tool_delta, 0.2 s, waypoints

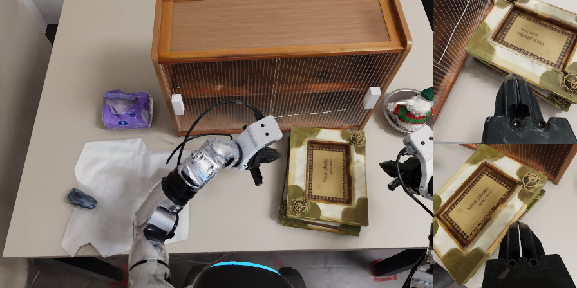R 308 737 309, -43 69 59, 82 2 58, 0. L 86 730 337, 76 60 24, 31 -1 -95, 0. Camera 860, -5 89 45, 100 6 0

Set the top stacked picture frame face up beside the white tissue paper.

R492501505501494499500 L491500510499493502500
